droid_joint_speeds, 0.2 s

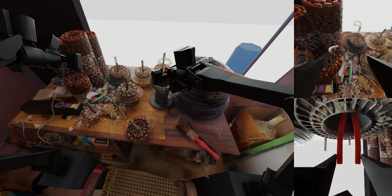R joints 46 111 92 -8 16 -173, 431 -17 238, 79 43 -44, -48 87 -1, 48. L joints 0 69 74 -43 0 -1, 353 399 302, 79 0 -62, 0 -100 1, 86. Camera -34 17 569, 64 7 -76, 11 -99 0

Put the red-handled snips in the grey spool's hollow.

[-0.03, 0.17, 0.03, -0.01, -0.04, 0.04, 0.98, 0.00, 0.00, 0.00, 0.00, 0.00, 0.00, 0.00]
